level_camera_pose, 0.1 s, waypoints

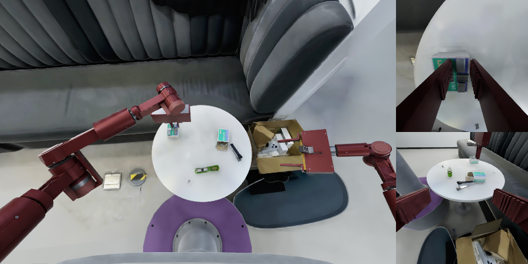R 353 697 178, -88 47 7, 8 -1 100, 92. L -111 777 340, 0 100 0, 100 0 4, 24. Base. Head 0 69. Camera 824, 0 93 36, 100 0 0
R588674294412547507508499600092 L472694335500600500600500504024 B500500500 E500500

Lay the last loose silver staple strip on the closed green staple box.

R588674295412547508509499600092 L472693335500600500600500505024 E500499
